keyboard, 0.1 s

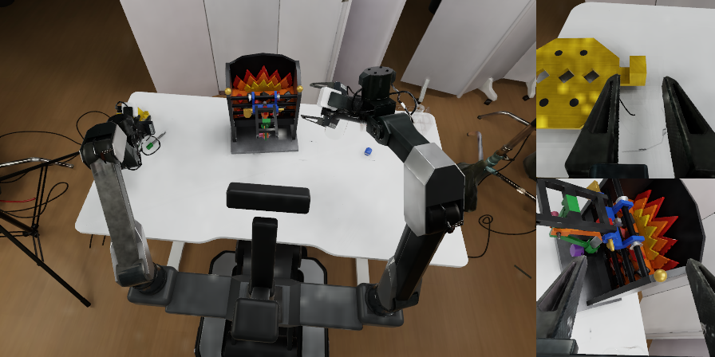R 115 581 565, -78 34 53, 25 -61 75, 75. L -444 857 747, -3 32 95, 100 1 3, 32. Camera 902, 1 87 50, 100 -1 0

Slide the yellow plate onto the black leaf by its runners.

R> d1 r1 k1 j2 L> x1
